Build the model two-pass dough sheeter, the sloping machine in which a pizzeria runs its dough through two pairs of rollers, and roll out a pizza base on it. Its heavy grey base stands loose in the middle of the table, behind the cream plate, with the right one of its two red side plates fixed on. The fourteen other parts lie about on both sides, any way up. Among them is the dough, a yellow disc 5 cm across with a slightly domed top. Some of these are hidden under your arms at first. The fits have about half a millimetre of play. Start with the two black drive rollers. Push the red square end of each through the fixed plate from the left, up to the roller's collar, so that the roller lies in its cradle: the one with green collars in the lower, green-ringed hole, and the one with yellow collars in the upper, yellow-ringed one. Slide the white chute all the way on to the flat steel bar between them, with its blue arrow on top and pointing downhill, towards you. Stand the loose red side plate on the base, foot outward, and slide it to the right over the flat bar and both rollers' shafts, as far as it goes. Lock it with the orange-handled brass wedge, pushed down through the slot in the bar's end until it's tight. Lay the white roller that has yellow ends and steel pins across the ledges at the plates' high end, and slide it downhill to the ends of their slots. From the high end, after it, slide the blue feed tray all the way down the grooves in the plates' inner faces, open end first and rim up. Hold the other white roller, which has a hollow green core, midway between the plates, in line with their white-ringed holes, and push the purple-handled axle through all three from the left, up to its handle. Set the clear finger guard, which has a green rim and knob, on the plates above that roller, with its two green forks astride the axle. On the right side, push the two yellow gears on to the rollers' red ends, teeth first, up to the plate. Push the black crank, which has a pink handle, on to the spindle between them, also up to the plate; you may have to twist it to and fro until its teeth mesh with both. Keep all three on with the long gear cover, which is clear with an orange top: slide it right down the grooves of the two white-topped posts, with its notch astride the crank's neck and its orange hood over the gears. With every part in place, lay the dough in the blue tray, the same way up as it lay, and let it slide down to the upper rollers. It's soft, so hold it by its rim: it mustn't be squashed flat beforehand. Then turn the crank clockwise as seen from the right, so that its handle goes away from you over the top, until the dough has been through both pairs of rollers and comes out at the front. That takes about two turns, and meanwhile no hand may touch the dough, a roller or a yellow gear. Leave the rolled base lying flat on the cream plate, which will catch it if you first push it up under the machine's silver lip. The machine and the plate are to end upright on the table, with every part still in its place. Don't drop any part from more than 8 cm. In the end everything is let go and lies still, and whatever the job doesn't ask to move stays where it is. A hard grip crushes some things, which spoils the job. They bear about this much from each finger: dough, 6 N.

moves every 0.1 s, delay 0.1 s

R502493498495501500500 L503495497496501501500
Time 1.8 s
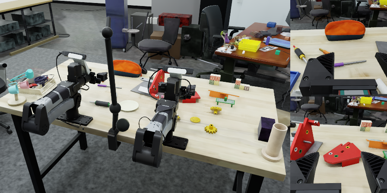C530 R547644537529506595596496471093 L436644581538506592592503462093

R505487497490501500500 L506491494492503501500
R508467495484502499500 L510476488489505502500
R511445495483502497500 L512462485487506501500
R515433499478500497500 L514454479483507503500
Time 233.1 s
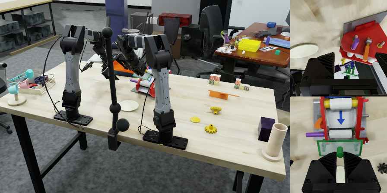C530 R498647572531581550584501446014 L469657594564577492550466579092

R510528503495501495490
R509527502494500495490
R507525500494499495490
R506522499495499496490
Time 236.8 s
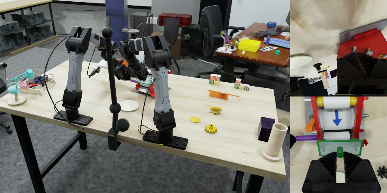C530 R500655573534582545584495445014 L479667596563577492551467580000

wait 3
L502500499
L504500498501501499500
L506500496
L506500494500502500500
L506499494500502500500
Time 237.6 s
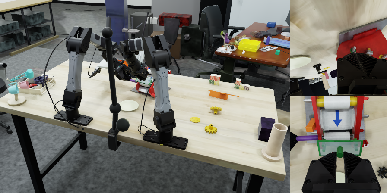C530 R500655573534582546584496445014 L481668596564577492551466579000

L506498495501503499500
L507498496
L508497495501503499500
L508497494501503499500
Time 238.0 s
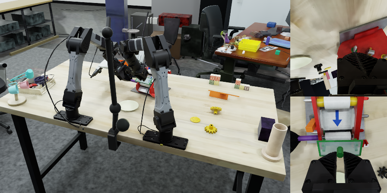C530 R500655573534582546584496445014 L482668595563577492553465578000

L507496494500503498500
L507495494500503498500
L507495494499503497500
L507495494499502497500
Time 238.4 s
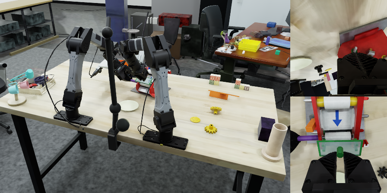C530 R500655573534582546584496445014 L482668595562578492553465577000

L507495494499502497500
L507495494499502497500
L507495494499502497500
L507495494499502497500
R501501502 L507495495499502497500
R501503503 L506495495499502497500
R501505504 L507495494499502497500
R502506505501499500490 L506495495499502497500
R501505506 L507495494499502497500
R501506503 L507495494499502497500
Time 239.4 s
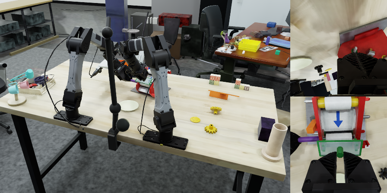C530 R500655575534582547584497445014 L482668595562578492553465577000

R501508501499498500490 L506495494499502497500
R500508502 L506495494499502497500
R501510501 L506495495499502497500
R503512500 L506495495499502497500
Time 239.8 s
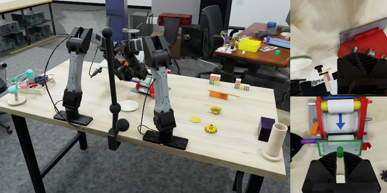C530 R500655576533581548584498446014 L482668595562578492553465577000

R504513501 L506495495499502497500
R505515500 L506495495499502497500
R506518500498499500490 L506495495499502497500
R500500500500500500490 L506495495499502497500
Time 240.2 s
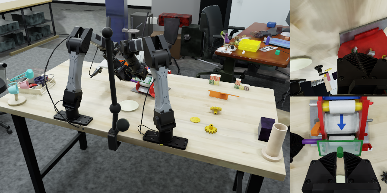C530 R499655577532581549585499447014 L482668595562578492553465577000

R500500500500500500490 L506495495499502497500
L506495495499502497500
L506495495499502497500
L506495495499502497500
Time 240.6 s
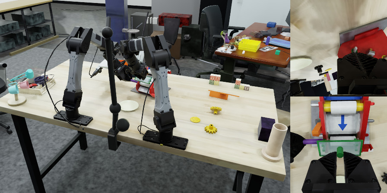C530 R499655577532581549585498447014 L482668595562578492553465577000

R501502500 L507495495499502497500
R502503499499500500490 L506495495499502497500
R503505498 L506495495499502497500
R503506498499501499490 L506495495499502497500
R504508496 L506495495499502497500
R505509496498501499490 L506495495499502497500
R506511495497501498490 L506495495499502497500
R507512494497501498490 L506495495499502497500
R506512494497501498490 L506495495499502497500
R506512494497501498490 L506495495499502497500
R507512494497501498490 L506495495499502497500
R507512494497501498490 L506495495499502497500
R506512494497501498490 L506495495499502497500
R506512494497501498490 L506495495499502497500
R506512494497501498490 L506495495499502497500
R506512494497501498490 L506495495499502497500
R501503494498501499490 L506495495499502497500
R496494494500500499490 L506495495499502497500
R497487489500501498490 L506495495499502497500
R499481485500502498490 L506495495499502497500
R498482492502502499490 L506495495499502497500
R495482502505501502490 L507495495499502497500
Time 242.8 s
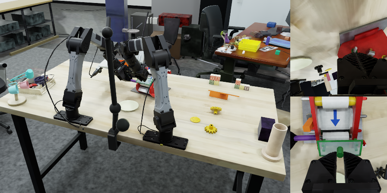C530 R502656572537582544583491445014 L482668595562578492553465577000

R495487506505500503490 L506495495499502497500
R496491506504500503490 L506495495499502497500
R495492506504500502490 L506495495499502497500
R495495505503499502490 L506495495499502497500
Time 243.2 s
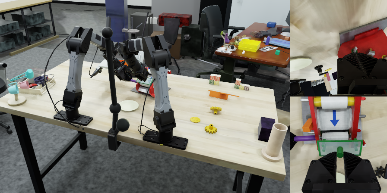C530 R501655573537582545583492445014 L482668595562578492553465577000

R496498506502499502490 L506495495499502497500
R497499505 L506495495499502497500
R498502503 L506495495499502497500
R498503503 L506495495499502497500
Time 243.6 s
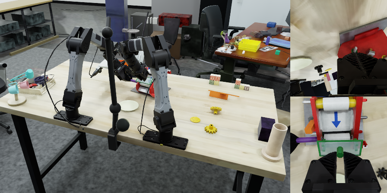C530 R501655574536581546583494444014 L482668595562578492553465577000

R498503502 L506495495499502497500
R499504500 L506495495499502497500
R498504499 L506495495499502497500
R498503499 L506495495499502497500
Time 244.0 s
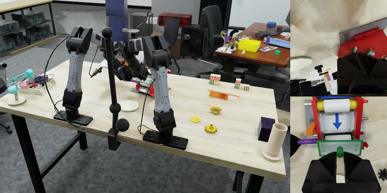C530 R501655575536581547583495444014 L482668595562578492553465577000

R498503498 L506495495499502497500
R498503498 L506495495499502497500
R498503498 L506495495499502497500
R498502499 L506495495499502497500
R498501499 L506495495499502497500
R498500499 L506495495499502497500
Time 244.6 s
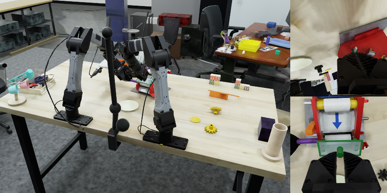C530 R501656575536581546583495445014 L482668595562578492553465577000

L506495495499502497500
L506495495499502497500
L506495495499502497500
L506495495499502497500
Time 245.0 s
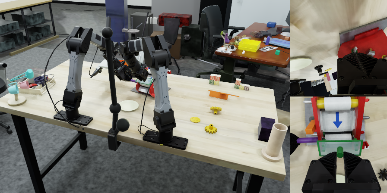C530 R501656574535581546583495445014 L482668595562578492553465577000

R498499501 L507495495499502497500
R497500501501500502490 L506495495499502497500
R496500502 L506495495499502497500
R496500502 L506495495499502497500
R498502502 L506495495499502497500
R499503503 L506495495499502497500
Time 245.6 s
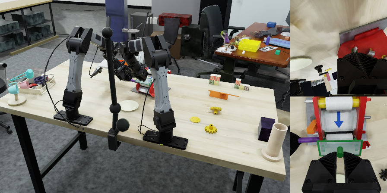C530 R500657575534582547584496445014 L482668595562578492553465577000

R500505503500500501490 L506495495499502497500
R500506504 L506495495499502497500
R501508504 L506495495499502497500
R502510505 L506495495499502497500
R501509504 L506495495499502497500
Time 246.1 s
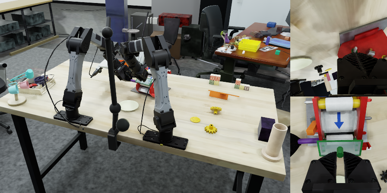C530 R501658576534581547584497445014 L482668595562578492553465577000

R501509503499499501490 L506495495499502497500
R501510503 L506495495499502497500
R501509503 L506495495499502497500
R501509503499499501490 L506495495499502497500
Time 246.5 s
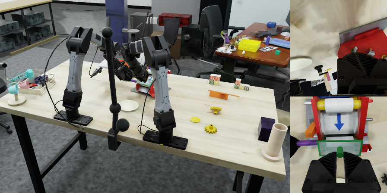C530 R501660577533581548584497446014 L482668595562578492553465577000

R501511503 L506495495499502497500
R501509502 L506495495499502497500
R502509503500499501490 L506495495499502497500
R502510503 L506495495499502497500
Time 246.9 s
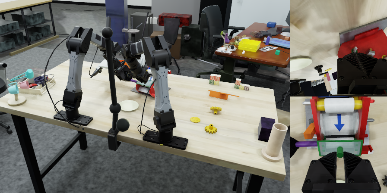C530 R502661577533581548584498446014 L482668595562578492553465577000

R502509502 L506495495499502497500
R500500500500500500490 L506495495499502497500
L506495495499502497500
L506495495499502497500
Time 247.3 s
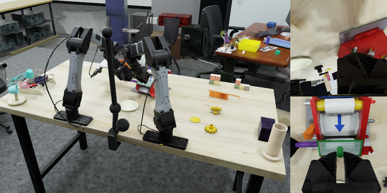C530 R502661577532581549585498447014 L482668595562578492553465577000

L506495495499502497500
R500495501502500501490 L506495495499502497500
R500491502503500502490 L506495495499502497500
R500491502503500501529 L506495495499502497500
R500491502503501501529 L506495495499502497500
R500491501502501501521 L493495505500501498500
R501492501 L479494516501499499500
R495481496503500501500 L463489518504501500500
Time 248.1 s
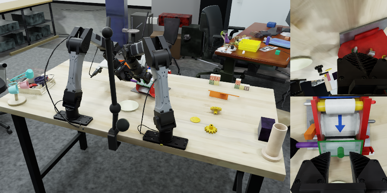C530 R502661578532581549585499447041 L481668594562578490554467577000

R490470491503500501500 L450486521508503502500
R487455484504501502500 L441489499513512508500
R481441484507502505500 L440491475517521512500
R491437492510511517500 L451492456522531515500
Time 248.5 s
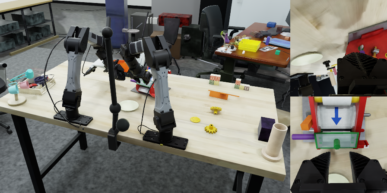C530 R500656571533583545586494449041 L468666590559579484561469572000

R503441500511519527500 L460495450525537516500
R512452503509524534500 L470503453525539517519
R515460503508525538500 L475509455524539518519
R516473503507524539505 L480512459524537518532
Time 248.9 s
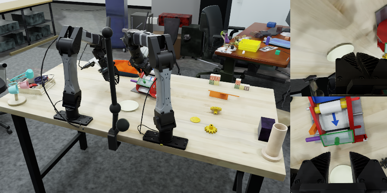C530 R504642571521586547571519432041 L462664570544588481587464535017

R516482503506523540505 L482512463525536518519
R522491504506522540500 L485513463524535518522
R525502501504520540500 L488514465525534517513
R525511501503518541500 L492516463524532516507
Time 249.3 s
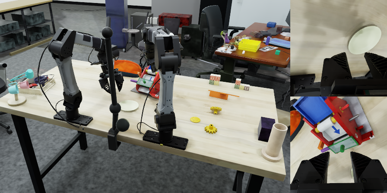C530 R516639574502586551537547420046 L463668550525595483595472488049

R523515501504517542500 L496516463524530514500
R518522499505515542500 L501518468523525512500
R513525498506514541500 L505520473522518510500
R505528497506511539500 L507524488519510508500
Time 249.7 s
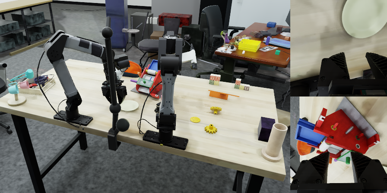C530 R529648577484578560498560420046 L466674530512599492583485446049

R501528496505509537500 L508527500517505506500
R497526496505507533500 L505527515514500506500
R496526496503505529500 L502524522511497505500
R494525496501503525500 L499514525510496504500
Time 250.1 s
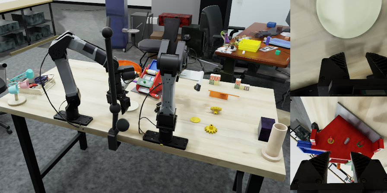C530 R534657577471565571471564429046 L471682525509600499578492438049

R494525495499502522500 L495507522509496503500
R493516495499501516500 L494503521508496502500
R492508496498500511500 L495502521508496502500
R493503497498499507500 L495501520508496502500
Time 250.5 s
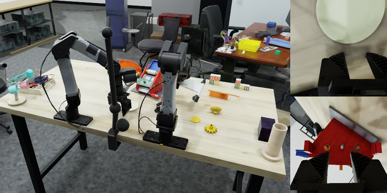C530 R534663577464560572459559431046 L471683526507600499578494438049

R495502498499498505500 L495501520508496501500
R496502499499498504500 L496501517507496501500
R496502499499499504500 L496501514505497501500
R497502499499499503500 L498500509503498501500
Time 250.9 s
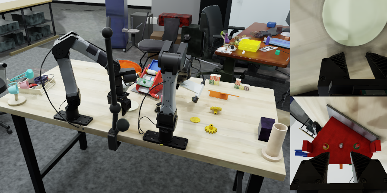C530 R533663576462559571458558430046 L470684529506600505580498439049

R498501499 L499500505
hold
hold
hold
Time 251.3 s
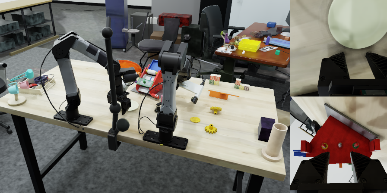C530 R533663576460558571457557430046 L469684531506600507580499440049

hold
R506497490498503495500 L504500504
R512493480496506490500 L507500510500500500500
R521487467494510483500 L512498514
R529479462494512476500 L519495517
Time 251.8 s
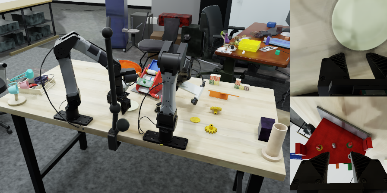C530 R533664570464565567456551426046 L469685533504600506582500442049

R538475454491514470500 L520494518501502498500
R544475448488515465500 L521494518501502497500
R550478443484515462500 L521494518501503497500
R555478442482513459500 L521494518501503497500
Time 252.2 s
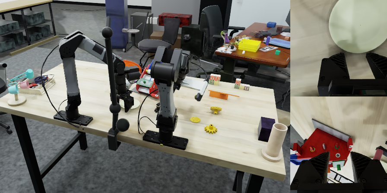C530 R540660549489583555458546422046 L473685539504600506582501443049

R558481441479512459500 L521494519501503498500
R558484438477510459500 L521494518501503498500
R558487436474508460500 L521494518501503498500
R557489435472507461500 L520495518500503498500
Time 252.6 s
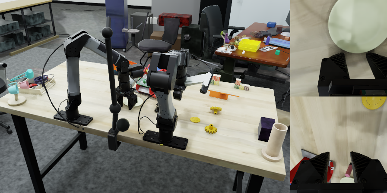C530 R553661527522594527463534413046 L478685544504600507582501443049

R556491434471505462500 L519495518500503498500
R553494432469504464500 L518495518500503498500
R548499432468503468500 L518494516500503498500
R544500435469503471500 L519494516500503498500
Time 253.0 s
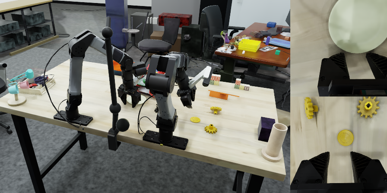C530 R566663508549587499467517407046 L483685551505600507582500443049

R539502447474501476500 L515495510500503498500
R534503458479500480500 L511495505499503498500
R528504473486498485500 L507495501
R521506481490498490500 L507495501
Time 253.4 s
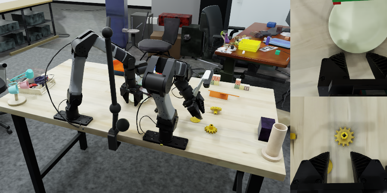C530 R575668495561576480466503406046 L485684553505600508581500442049

R514500488492497492500 L507495500
R509495491494498494500 L507496499
R507492494495498494500 L506496499
R507492495497499494500 L504498499
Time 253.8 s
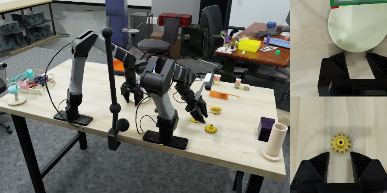C530 R577670493563575478468500405046 L486684553506600507581499441049

R507492496497500494500 L502499499
R507492495497500494500
R506493496498500495500
R504495497499500496500
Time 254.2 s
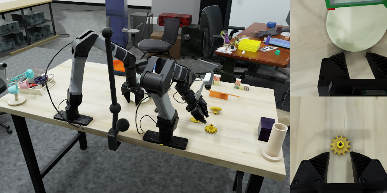C530 R578669492566572477468499405046 L486683553507600506580498440049

R502497498
hold
hold
hold
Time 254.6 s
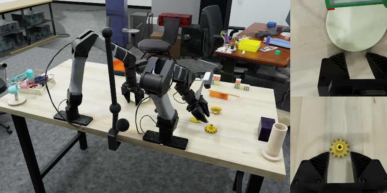C530 R579668492567570477468499405046 L486683553507600506580498440049

hold
R503509500
R507518499500501501500
R509525495
R508529494497499503500
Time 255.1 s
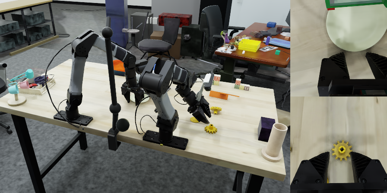C530 R582672492569569477466503406046 L486683553507600506580498440049

R505526494497498504500
R502523496496497505500
R499516499497497505500
R497511500498498505500
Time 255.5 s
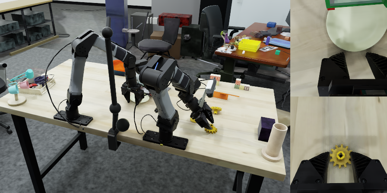C530 R584678490569568476466501406046 L486683553507600506580498440049

R497507501499498504500
R497506502500499504500
R497506502500499504500
R497506502501499503500
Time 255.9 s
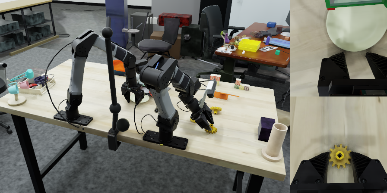C530 R584678490568569476467499406046 L486683553507600506580498440049

R498504502
R499503502
R499502501
hold
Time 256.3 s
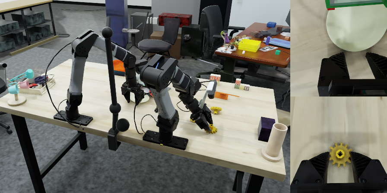C530 R584679490567571477467499405046 L486683553507600506580498440049

hold
hold
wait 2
R500499500500500500460
R500499500500500500460
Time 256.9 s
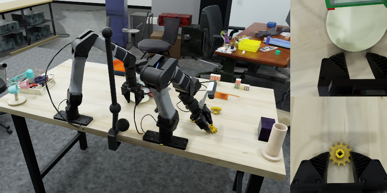C530 R583680490567571477468499405024 L486683553507600506580498440049

R500499500500500500476
R500499500500500500483
R501499500500500500483
R501499500500500500483
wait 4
R501486504502500499490 L496492493
R501473507504500499490 L492484486
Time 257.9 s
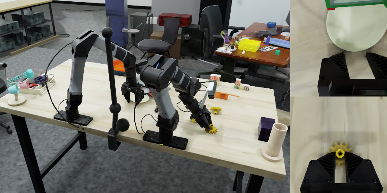C530 R583680490566571476468498405018 L486683553506600506580499440049

R500458516508499499490 L492476487505503494500
R501447526512498499490 L496468490510505486500
R493446538518497504490 L496468495514509480500
R485449549523497510490 L495471498516511477500
